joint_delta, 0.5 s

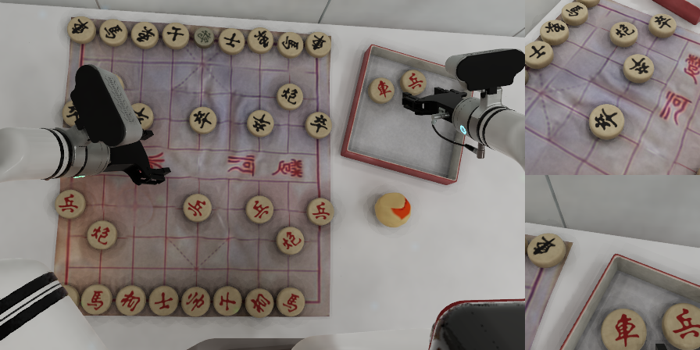R joints 52 84 -159 -84 31 44 76, 437 -173 40, 50 10 -86, 18 -98 0, 53. L joints -66 -62 44 -72 126 47 -34, 322 285 77, 19 -42 -88, -90 -43 1, 57. Camera 153 209 870, 17 -11 -98, -1 -99 11

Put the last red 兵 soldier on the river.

R529533525598576474417506 L500500500500500500500501
